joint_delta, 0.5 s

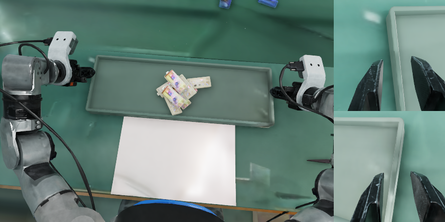R joints -60 -61 23 30 65 75 18, 370 -242 53, 47 29 -83, 16 -96 -25, 28. L joints -68 60 -19 30 -44 89 -28, 364 258 57, 44 -25 -86, -9 -97 24, 28. Camera 100 17 637, 30 3 -95, 11 -99 0

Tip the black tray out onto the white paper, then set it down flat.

R454519528545469495525499 L464487459543484486503499
